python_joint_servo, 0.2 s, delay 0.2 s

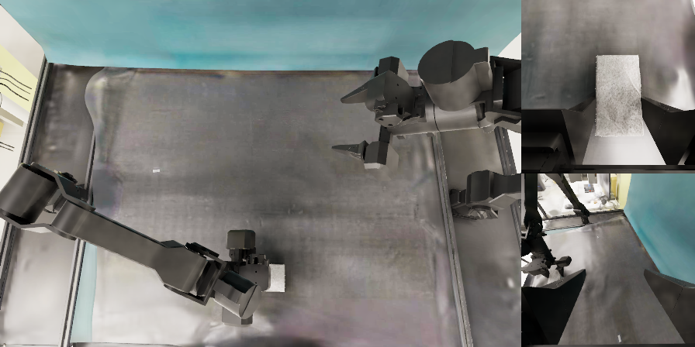R joints 0 69 74 -44 0 0, 74 -129 288, 16 76 -63, 98 -21 0, 86. L joints -37 120 79 -23 -12 -22, -173 21 21, 1 -48 -88, -100 1 -1, 51. Camera -170 -4 791, 29 2 -96, 2 -100 -2
right.servo_j([-0.006, 1.204, 1.296, -0.770, 0.005, -0.001])
right.gripper.move(0.086)
left.servo_j([-0.646, 2.086, 1.386, -0.409, -0.212, -0.376])
left.gripper.move(0.051)

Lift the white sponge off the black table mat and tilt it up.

left.servo_j([-0.652, 2.082, 1.386, -0.410, -0.212, -0.380])
left.gripper.move(0.086)
